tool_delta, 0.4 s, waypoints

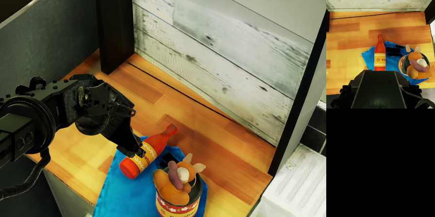R -52 499 333, 27 90 34, 75 2 -66, 28. Camera 624, 0 80 60, 100 0 0

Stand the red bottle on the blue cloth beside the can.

R568496572498453497508
